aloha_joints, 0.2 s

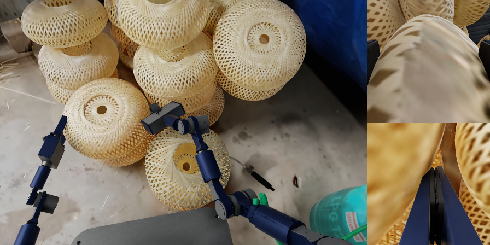R joints -61 108 89 -61 -1 53 -22, 648 -60 259, 59 29 -75, 45 -89 1, 0. L joints -94 -90 99 -63 33 -23 -109, 642 294 255, 93 -36 -8, 0 -21 98, 82. Camera 160 -29 1270, 38 -14 -91, -17 -98 8
[-1.633, -1.567, 1.734, -1.097, 0.572, -0.393, -1.907, 0.95, -1.058, 1.881, 1.551, -1.065, -0.019, 0.919, -0.387, 0.00]

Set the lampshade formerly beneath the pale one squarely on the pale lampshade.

[-1.636, -1.564, 1.736, -1.086, 0.571, -0.412, -1.900, 0.93, -1.053, 1.874, 1.555, -1.059, 0.015, 0.922, -0.412, 0.00]
